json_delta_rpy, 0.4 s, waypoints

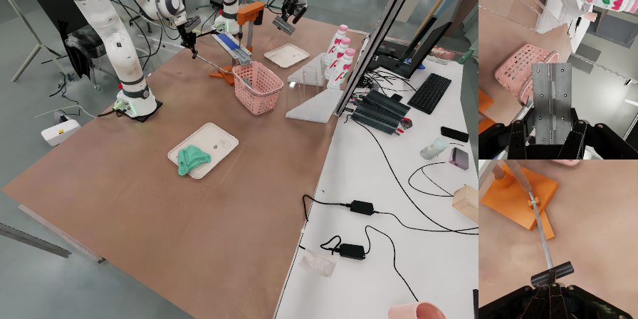R 62 -90 151, 28 9 -95, -5 -99 -11, 0. L 508 160 318, 11 -96 -26, 46 -18 87, 56. Camera 845 -1154 858, -22 54 -81, 90 44 5

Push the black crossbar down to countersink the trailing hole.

{"right": {"position": {"x": -14.5, "y": -3.0, "z": -48.4}, "rotation": {"roll": 0.1, "pitch": 0.1, "yaw": 0.0}}, "left": {"position": {"x": 2.4, "y": -47.0, "z": 19.0}, "rotation": {"roll": -12.1, "pitch": -6.7, "yaw": -4.5}, "grip": 0.18}}
